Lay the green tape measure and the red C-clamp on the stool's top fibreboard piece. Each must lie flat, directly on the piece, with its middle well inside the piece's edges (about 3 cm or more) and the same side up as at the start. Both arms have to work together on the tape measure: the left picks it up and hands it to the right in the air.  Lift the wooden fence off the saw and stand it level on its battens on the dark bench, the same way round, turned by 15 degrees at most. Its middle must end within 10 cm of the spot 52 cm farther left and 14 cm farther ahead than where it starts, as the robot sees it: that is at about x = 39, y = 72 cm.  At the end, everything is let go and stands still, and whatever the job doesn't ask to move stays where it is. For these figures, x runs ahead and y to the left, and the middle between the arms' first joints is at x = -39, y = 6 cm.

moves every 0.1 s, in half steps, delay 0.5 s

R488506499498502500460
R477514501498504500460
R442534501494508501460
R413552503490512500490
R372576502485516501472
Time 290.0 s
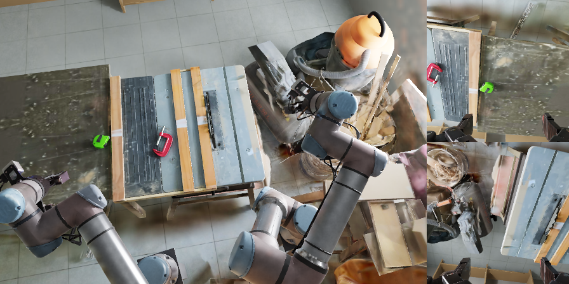C569 R572769390486587548405502470088 L359770322485586548404499472087

R341594503482520500485
R317610504479524501500
R301618502477526501500
R292622502477528501500
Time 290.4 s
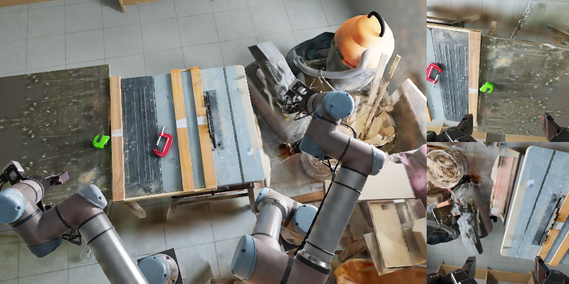C569 R569771390487587547404501471069 L359770322485586548404499472087

R287626501477528501500
R285626501476528499500
R285626499476530499500
R285624501476530499500
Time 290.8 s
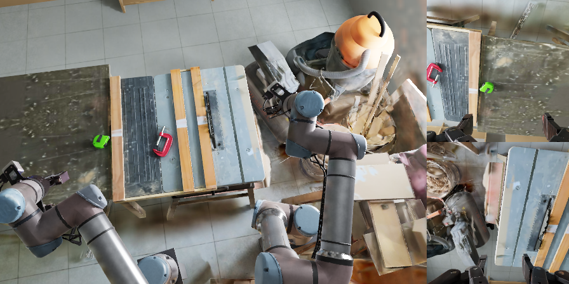C569 R549783391490591541402499480048 L359770322485586548404499472087

R285626501477530501500
R285626501477528501500
R285626501477528501500
R285626501475528501500
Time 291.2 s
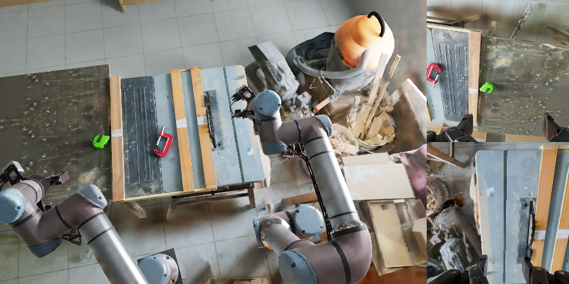C569 R527796392494594533401497490048 L359770322485586548404499472087

R285628501475528501500
R285628501475530501500
R285630499475528501500
R291634498475528501500
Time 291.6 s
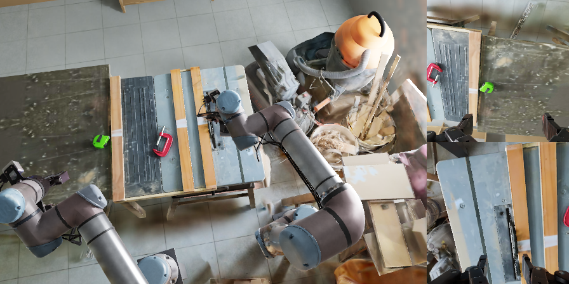C569 R502811392497597524400496503048 L359770322485586548404499472087

R297636499478526499500
R322640499480524500500
R347642498482520500500
R390646498488514499500
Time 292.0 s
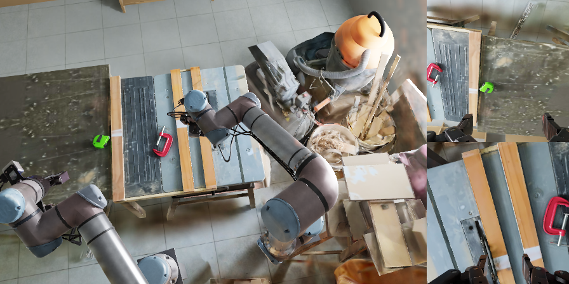C569 R476826393499599514401497515048 L359770322485586548404499472087

R427648498492510500500
R455626498496506501500
R476604499
R488572499
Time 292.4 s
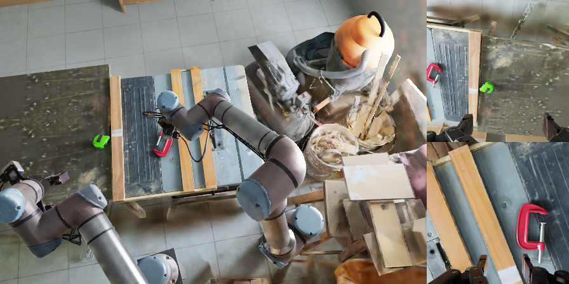C569 R452842393500600505403499526048 L359770322485586548404499472087

R495546497
R497526497
R498514498
R498508498
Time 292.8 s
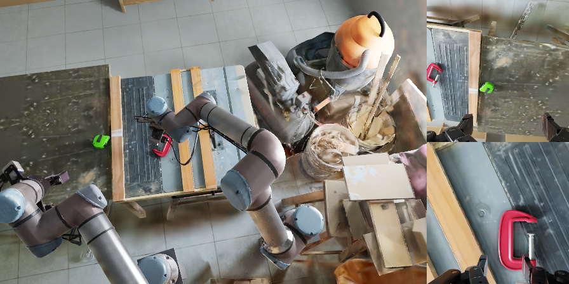C569 R441860393500600501405500531048 L359770322485586548404499472087

R498506498
R500504498
hold
hold
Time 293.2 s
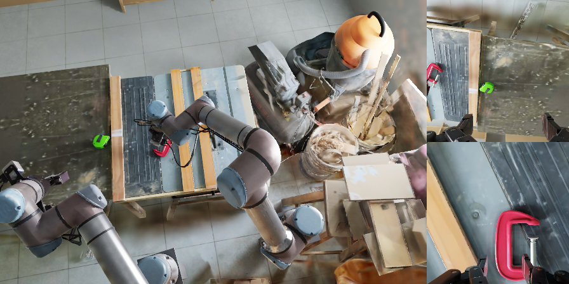C569 R441865393500600500405500531048 L359770322485586548404499472087

hold
hold
hold
R500510500
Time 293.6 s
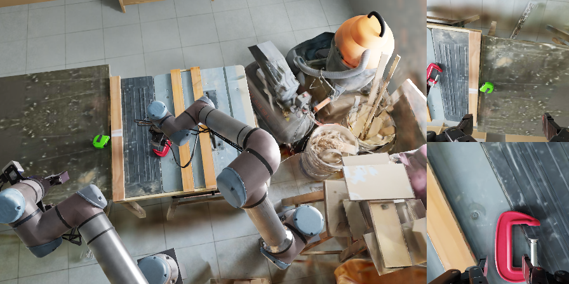C569 R441866393500600500405500531048 L359770322485586548404499472087

R498522500
R498542500
R498560500
R500562500
R500560500
R500548500
R500536500
R500522500
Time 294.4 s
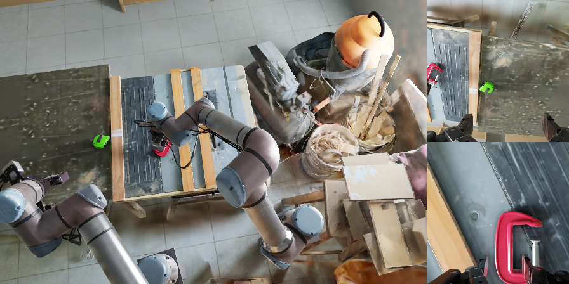C569 R441869392500600500405500531048 L359770322485586548404499472087

R500514500
R500506500
hold
hold
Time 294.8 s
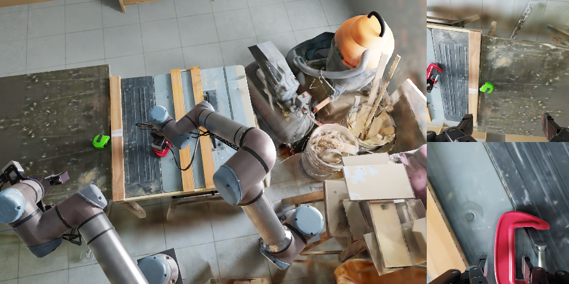C569 R441875392500600500405500531048 L359770322485586548404499472087

hold
R500500500500498500460 L500510508498496498500
R500500500500498500460 L498518518497494497500
R500500500500498500460 L497546542494482492500
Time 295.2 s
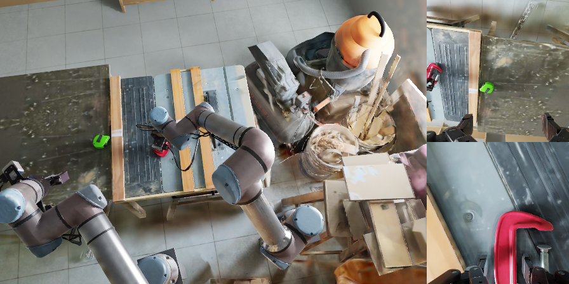C569 R441877392500600500405500531048 L359770322485586548404499472087

L493570566489474487500
R500500500500500500465 L490606598484460480500
R500500500500500500473 L489634623479448475500
R500486500500500500473 L488656643474438470500
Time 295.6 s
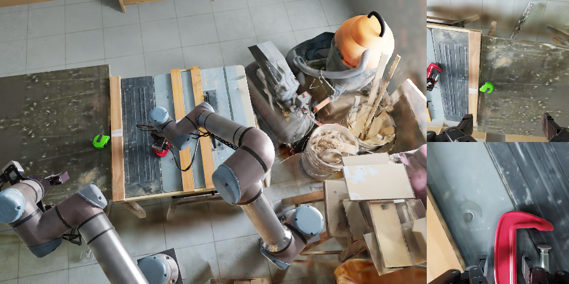C569 R441877392500600500405500531048 L359770322485586548404499472087

R500472500500500500473 L487672657473432467500
R500440500 L487678665471428467500
R500406502 L488682670469426464500
R499364504 L488684672469424464500
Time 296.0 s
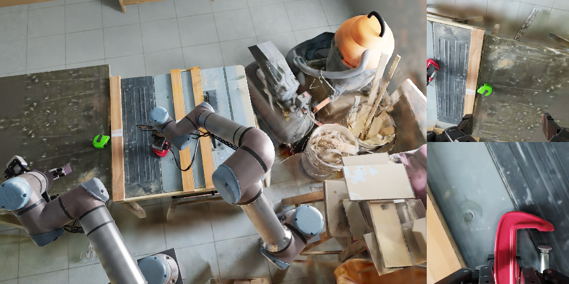C569 R441877392500600500405500530028 L358778329485589543407503463087

R502334502 L488686672469424464500
R533330499500498500490 L488686670467424464500
R567332495500496500490 L488688670469424464500
R623362489500492500490 L492688664469428466500
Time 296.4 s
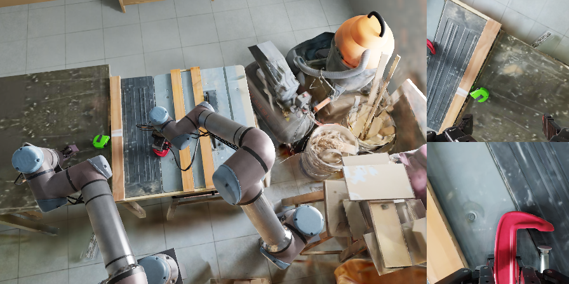C569 R441874392500600500405500530028 L356800350489596527424509435087

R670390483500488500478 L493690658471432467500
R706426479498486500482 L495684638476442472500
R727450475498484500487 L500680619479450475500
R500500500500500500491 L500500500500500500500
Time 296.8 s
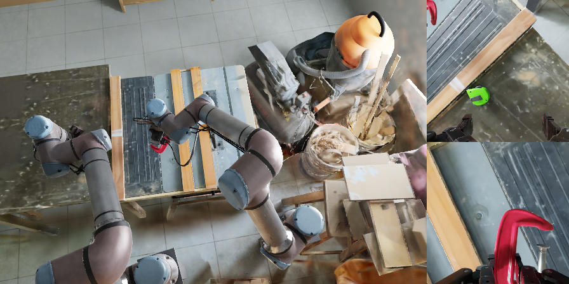C569 R443856392500600500405500530023 L354822370497599512450509414087

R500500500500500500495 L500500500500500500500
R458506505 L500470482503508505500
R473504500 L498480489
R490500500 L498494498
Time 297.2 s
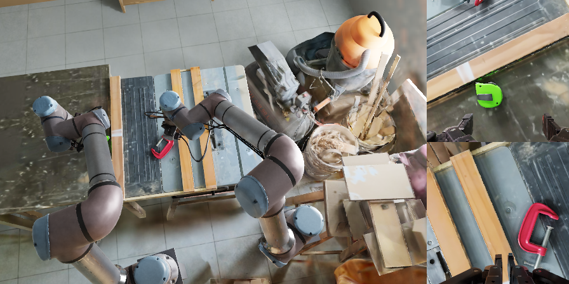C569 R463843390501600499403501525006 L353843389509600501476503403087

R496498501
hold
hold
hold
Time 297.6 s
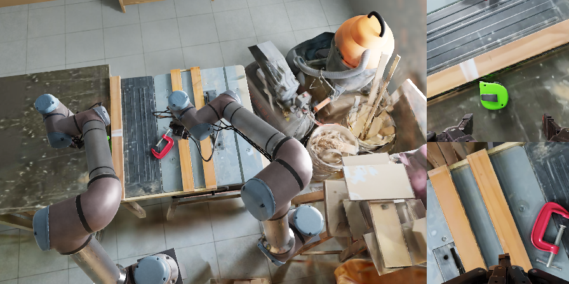C569 R464844390501600499403501525000 L353844389509600501476503403087

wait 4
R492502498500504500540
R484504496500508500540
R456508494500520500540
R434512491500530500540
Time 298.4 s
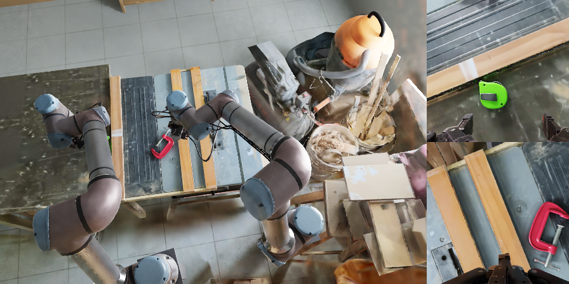C569 R463843390501600499403501525000 L353844389508600501476503403087

R402522488502544500535
R378530485502554500521
R383554484502552500508
R392576486502548500507
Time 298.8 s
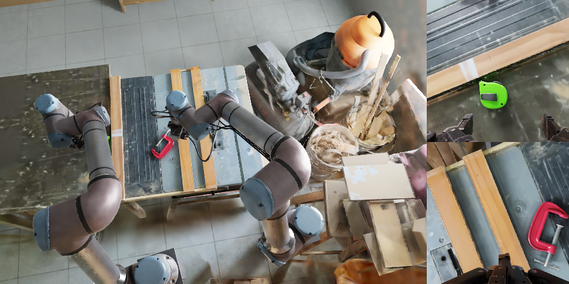C569 R462844390501600499404501527013 L353844389508600501476503403087

R425600489502534500500
R450616493500522500500
R472606496500512500500
R486590497
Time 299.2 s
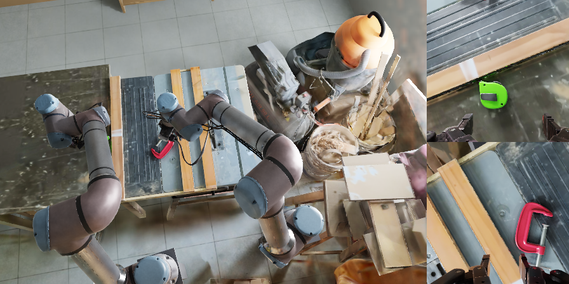C569 R450846389500600500410501544046 L353844389508600501476503403087

R495564497
R498540498
R500522498
R500512498
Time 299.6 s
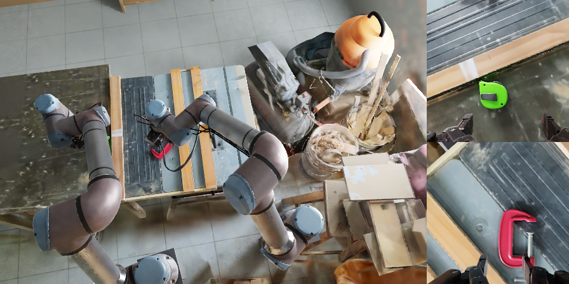C569 R442856388500600500417500556048 L353844389508600501476503403087

R500506498
hold
hold
hold
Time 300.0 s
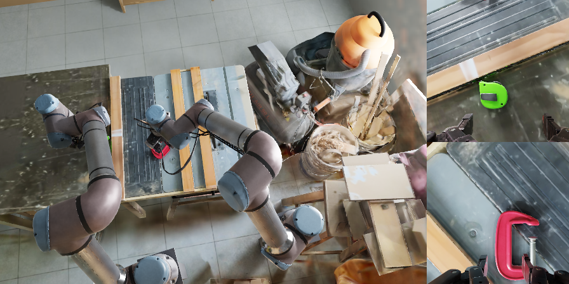C569 R440865388500600500418500557047 L353844389508600501476503403087

R500496500
R500496500
R500496500
R500496502
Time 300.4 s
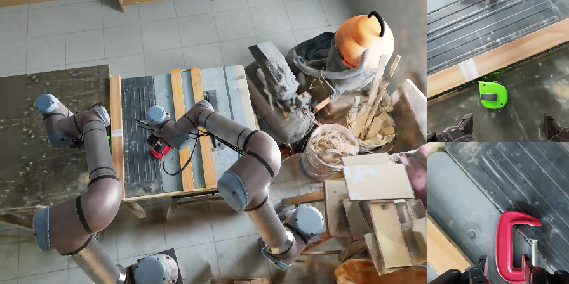C569 R440866388500600500418500557047 L353844389508600501476503403087

R500496502
R500496502
R500496502
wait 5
R498514502
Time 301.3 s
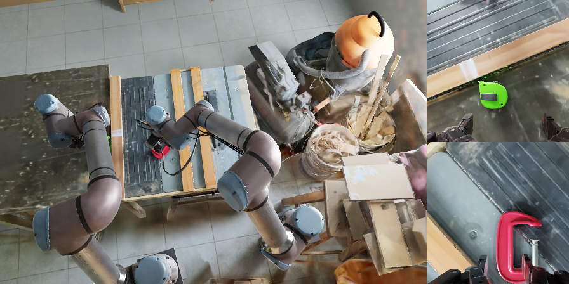C569 R441866387500600500418500557047 L353844389508600501476503403087

R498526502
R498544502
R498564500
R500568498
R501566496
R503552497
R503540497
R503528497
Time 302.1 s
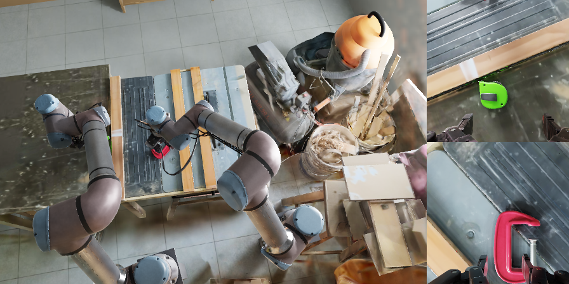C569 R440867388500600500418500557047 L353844389508600501476503403087

R503518497
R501514496
R501510496
R501508496
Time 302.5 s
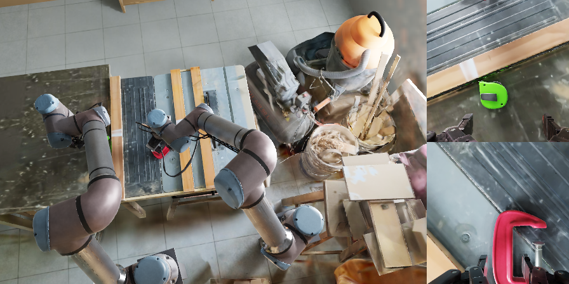C569 R440875388500600500418500557047 L353844389508600501476503403087

R500504498
hold
hold
hold
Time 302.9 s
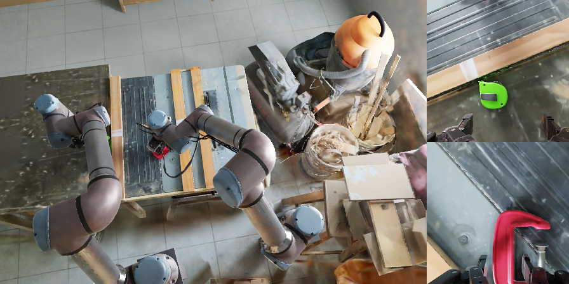C569 R440876388500600500418500557047 L353844389508600501476503403087

hold
R500498500500502500460 L501504506498498498500
R500498500500502500460 L499510512498494498500
R500498500500502500460 L500526529495488493500
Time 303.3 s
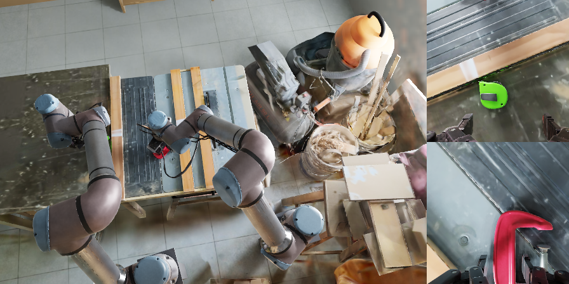C569 R440877388500600500418500557047 L353844389508600501476503403087

L499542543492482490500
R500498502500500500465 L502574544492482490500
R500498502502500500473 L505600540494482490500
R500484502502500500473 L510616527495488493500
R500470502502500500473 L514624518497492495500
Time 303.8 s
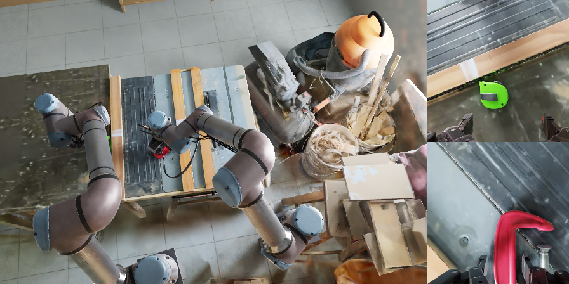C569 R440877388501600500418501558041 L353844389509600501477503403087

R500438500 L515606507
R500410500 L514588503
R500370500 L510558500
R502340500 L508536500
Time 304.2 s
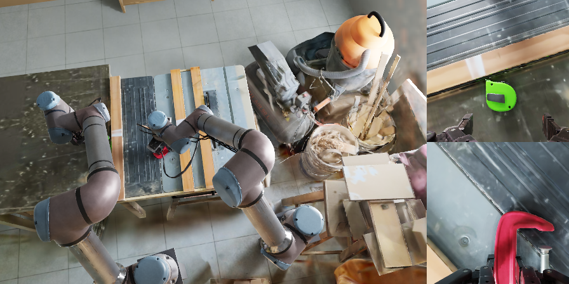C569 R440877388501600500418501558028 L353853395513599499484501401087

R535334500 L506520499
R567338501498502502490 L504510499
R625366501 L502506498
R670394501498504500490 L502504500
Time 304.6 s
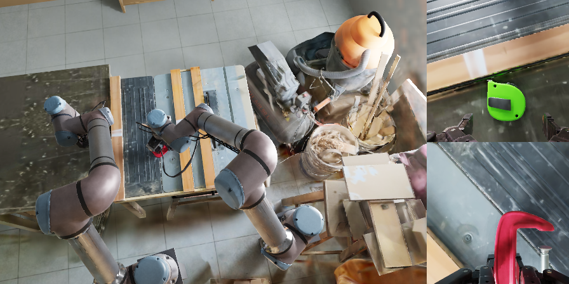C569 R440870388501600500419500558028 L354865396514599498486500401087

R707428500498506500490
R730452499498508500490
R741468497498508500490
R744478498498508500490
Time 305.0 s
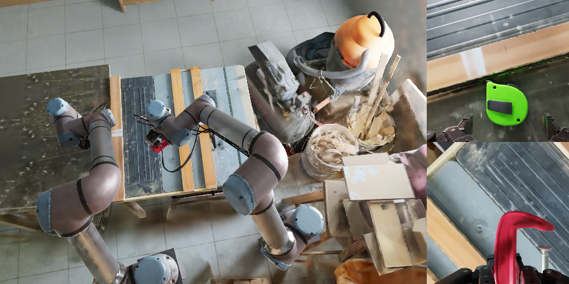C569 R445850388500600500419500558028 L355867396514599498486500401087

R748484492498508500490
R749486488496508499490
R748486482496508499490
R748486474498506500490
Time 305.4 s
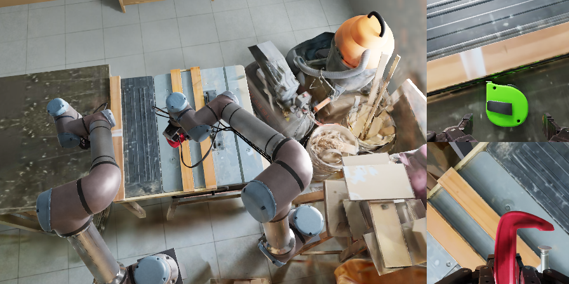C569 R470841388501600499420501560028 L355868396514599498486500401087

R746488465498506500490
R745488457498506500490
R743488450498506500490
R742490444498506500490
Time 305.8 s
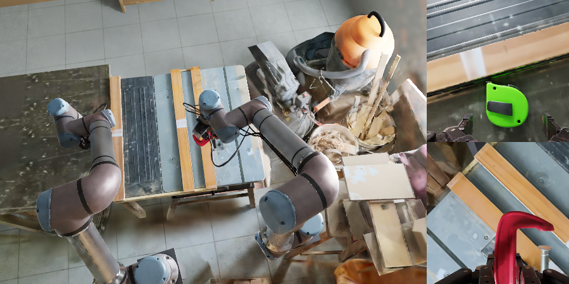C569 R500839388501600498422502563028 L355868396514599498486500401087

R740490435498506500490
R739490431496506499490
R736490424496506499490
R735490420496506499490
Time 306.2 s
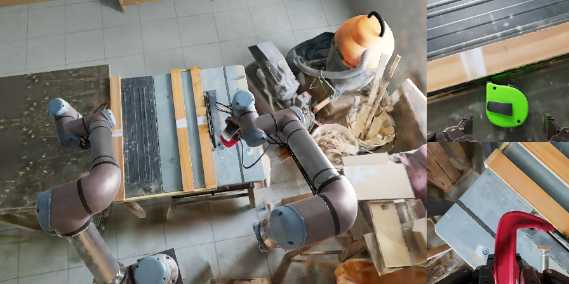C569 R529837384501600498424502565028 L355868396514599498486500401087

R733490413498506500490
R732492409498506500490
R729492404498506500490
R728492400498506500490
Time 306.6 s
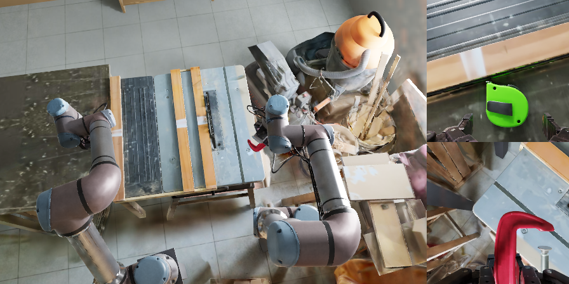C569 R559835377501600497426503567028 L355868396514599498486500401087

R726492397498506500490
R726490397498506500490
R725490395498506500490
R725490395498506500490
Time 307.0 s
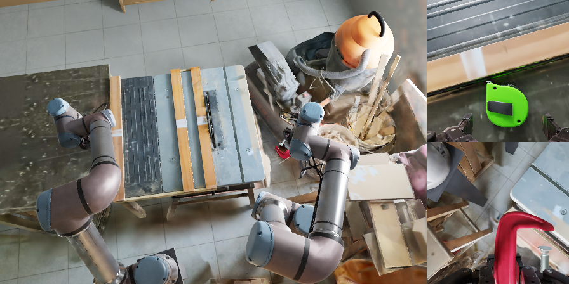C569 R584833369501600496428504569028 L355868396514599498486500401087

R727488395
R729488396498506500490
R713490402
R697490409
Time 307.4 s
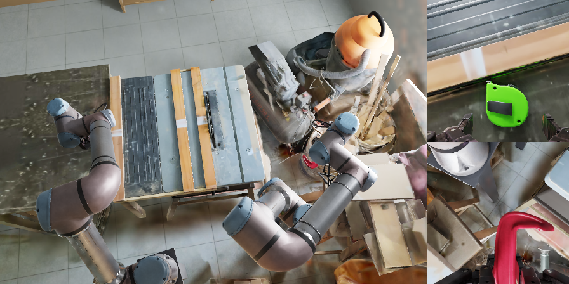C569 R615832356502600495430505571028 L355868396514599498486500401087

R656492428498504500490
R621494445
R578498464
R548498478
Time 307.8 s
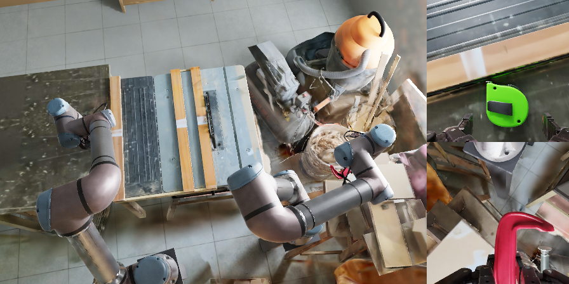C569 R642831344502600494431505573028 L355868396514599498486500401087

R525500487
R514500493
R507500497
hold
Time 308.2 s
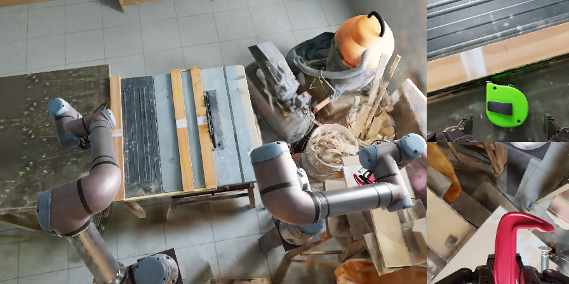C569 R660830336502600494433506574028 L355868396514599498486500401087

hold
hold
hold
hold
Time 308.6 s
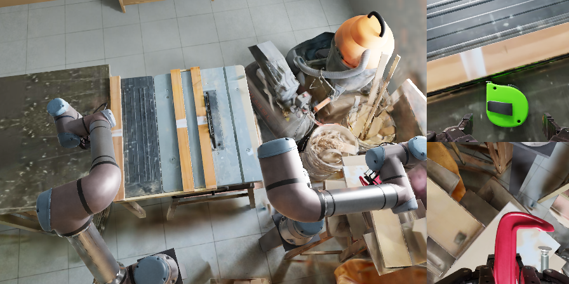C569 R662830335502600493433506574028 L355868396514599498486500401087

R498512500 L500500498
R498522500 L501502496
R498556500 L503514497
R496586499 L503526497
R497612497 L500538498
R497630497 L500546498
R497622497 L500552498
R496608499 L500550498
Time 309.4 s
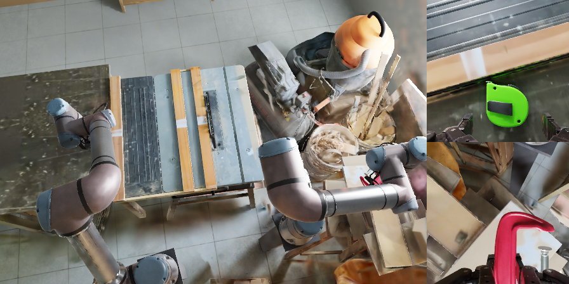C569 R663831335502600493433506574028 L355868396514599498486500401087

R496586499 L500542498
R496570499 L500534498
R496550499 L500526498
R496536499 L500520498
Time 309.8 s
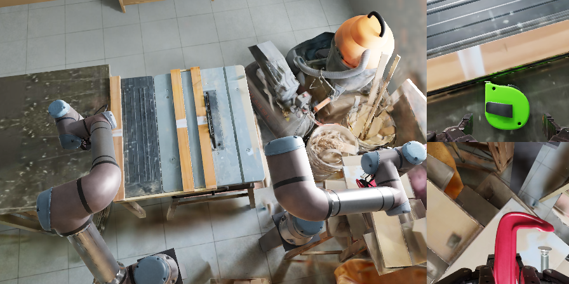C569 R663842335502600493433506574028 L355871396514599498486500401087

R496522499 L500514498
R496514499 L500510498
R496508499 L500508498
R496504499 L500506498
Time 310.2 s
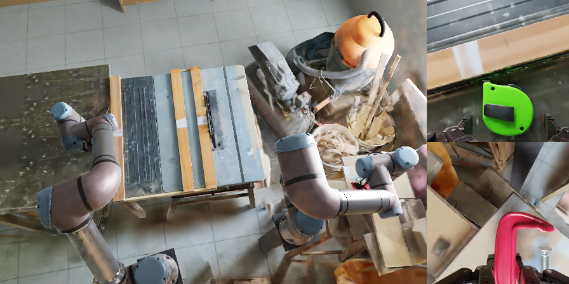C569 R663854335502600493433506574028 L355876396514599498486500401087

R496504499 L500506498
hold
hold
hold
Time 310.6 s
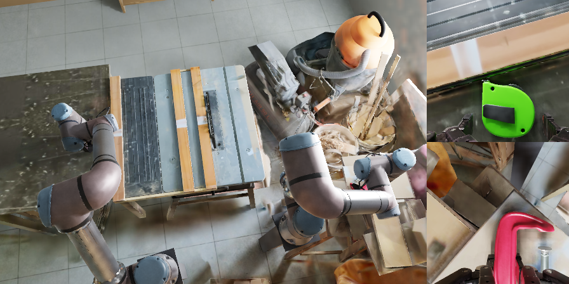C569 R663856334502600493433506574028 L355877396514599498486500401087

hold
hold
hold
R502498500500500498516 L500498500500500500460
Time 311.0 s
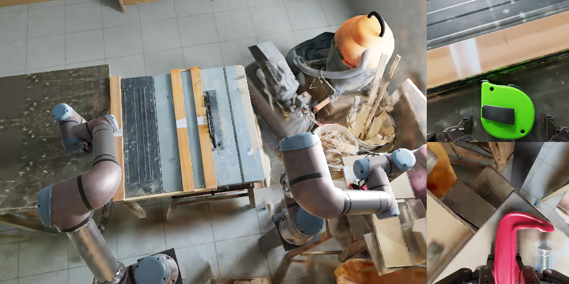C569 R663857334502600493433506574028 L355878395514599498486500401087

R502498500500500498516 L500498500500500500460
R502498500500500500516 L500498500500500500460
R502498500500500500516
R500486500500500500513 L500498500500500500460
R500474500 L500498500500500500460
